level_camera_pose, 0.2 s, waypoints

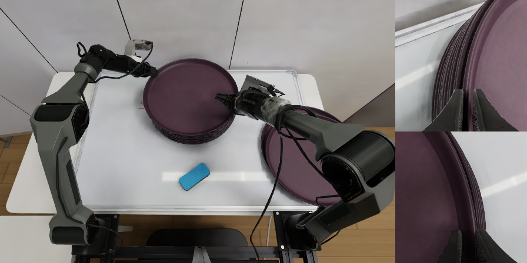R 137 642 399, 0 86 50, 93 19 -32, 10. L -169 648 553, 61 71 35, 77 -44 -46, 5. Camera 761, 0 91 42, 100 0 0
R534660350500586550593519468010 L458662388561571535577456454005

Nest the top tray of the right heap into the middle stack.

R535660352502585553592519467000 L458661389562569536577456453000
